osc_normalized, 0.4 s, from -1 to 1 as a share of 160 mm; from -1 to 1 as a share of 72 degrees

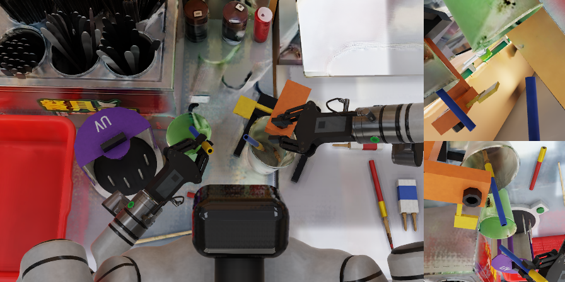R 261 -76 337, 16 80 -57, -98 20 0, 25. L 271 51 249, 74 -67 9, 48 62 62, 11. Camera -62 38 1220, 33 0 -95, -1 -100 0

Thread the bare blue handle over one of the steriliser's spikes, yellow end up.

[0.000, 0.000, 0.000, 0.000, 0.000, 0.000, 0.21, -0.032, 0.165, -0.030, -0.265, 0.261, 0.072, 1.00]
